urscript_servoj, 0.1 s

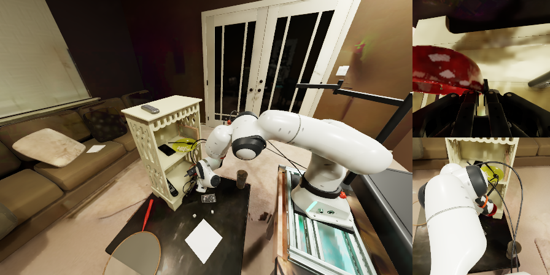R joints 18 75 -19 -84 -135 154 -7, 698 -45 162, 71 -37 -59, 41 91 -8, 9. Camera 255 553 967, 40 -76 -51, -90 -44 -4
servoj([0.3165, 1.3153, -0.3332, -1.4707, -2.3538, 2.6881, -0.1290])
rq_move(229)

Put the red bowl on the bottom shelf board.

servoj([0.2355, 1.4417, -0.3374, -1.2148, -2.2065, 2.8023, -0.3284])
rq_move(254)
